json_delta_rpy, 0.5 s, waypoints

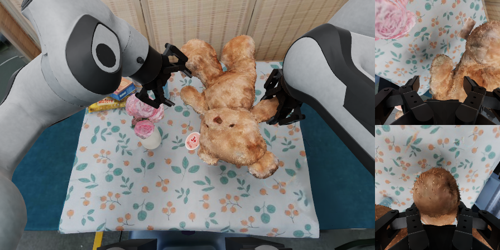R 405 -211 349, -5 26 -97, -98 -19 0, 47. L 447 18 398, 6 -53 -85, 73 -55 39, 72. Camera 142 -10 880, 40 1 -92, -1 -100 -2

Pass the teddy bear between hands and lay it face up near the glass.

{"right": {"position": {"x": 1.8, "y": 0.0, "z": 0.2}, "rotation": {"roll": 0.0, "pitch": -0.3, "yaw": 0.0}, "grip": 0.08}, "left": {"position": {"x": 2.5, "y": -31.9, "z": -55.2}, "rotation": {"roll": -0.8, "pitch": -0.9, "yaw": -1.8}}}
